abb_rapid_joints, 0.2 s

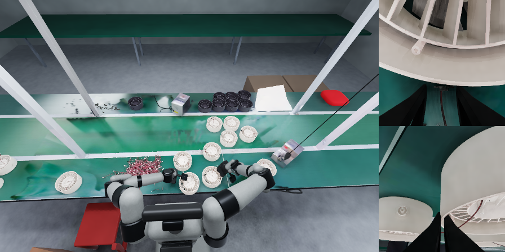R joints -71 54 -113 -80 -109 1 11, 386 -279 69, 38 32 -87, -67 74 -3, 3. L joints -38 35 -79 -112 -27 60 -58, 332 55 17, 0 0 -100, -99 17 0, 33. Camera -103 -40 1174, 63 -3 -78, -3 -100 1
T_ROB_R: MoveAbsJ [-71.1,54.4,-112.5,-80.2,-109.4,1.2,11.4], vmax, fine, tool0;
T_ROB_R: g_MoveTo 3.4;
T_ROB_L: MoveAbsJ [-37.6,34.8,-78.8,-111.8,-27.2,59.9,-58.5], vmax, fine, tool0;
T_ROB_L: g_MoveTo 33.3;

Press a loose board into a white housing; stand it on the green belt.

T_ROB_R: g_MoveTo 0.0;
T_ROB_L: MoveAbsJ [-37.6,34.8,-78.8,-111.8,-27.2,60.0,-58.5], vmax, fine, tool0;
T_ROB_L: g_MoveTo 31.2;
